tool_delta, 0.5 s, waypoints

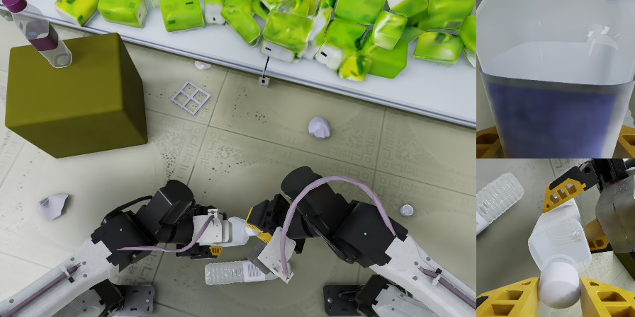R 35 671 90, -68 73 1, -63 -59 51, 26. L -49 750 87, 69 73 0, 2 -1 -100, 52. Camera 893, 0 94 34, 100 0 0

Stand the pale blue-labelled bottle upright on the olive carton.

R504497504501501630494 L504501500499503501466
